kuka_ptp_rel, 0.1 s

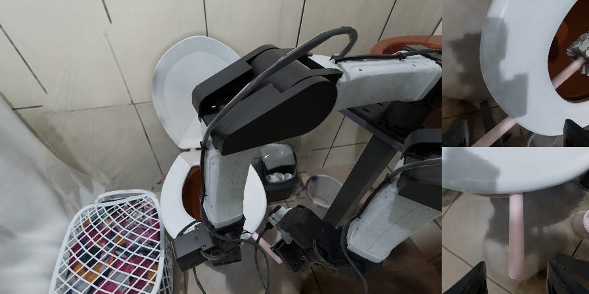R joints 119 179 90 31 9 13, -207 218 489, -12 53 -84, 97 24 1, 45. L joints 174 170 86 -11 20 15, -337 297 514, 12 34 -93, 31 88 35, 71. Camera -438 69 1122, 30 62 -72, 88 -48 -4

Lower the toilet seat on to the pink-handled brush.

END
